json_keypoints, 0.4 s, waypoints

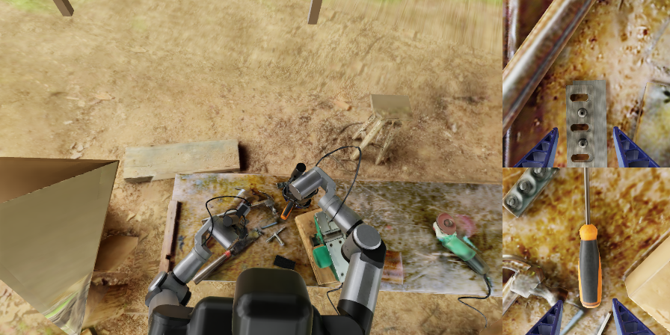R 488 -147 100, 13 5 -99, -48 -87 -11, 44. L 398 74 15, 35 -24 -91, -55 -83 1, 49. Camera 73 20 1327, 43 1 -91, 4 -100 1
{"right": {"points": [472.2, -153.1, 219.2, 502.9, -119.4, 103.7, 472.6, -174.9, 97.0]}, "left": {"points": [356.7, 102.1, 124.4, 379.3, 45.2, 15.6, 417.3, 102.5, 15.2]}}

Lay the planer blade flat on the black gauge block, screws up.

{"right": {"points": [472.3, -153.1, 219.1, 503.1, -118.9, 103.6, 472.4, -175.2, 96.8]}, "left": {"points": [357.4, 101.2, 121.4, 380.2, 44.6, 12.6, 417.8, 101.3, 12.3]}}
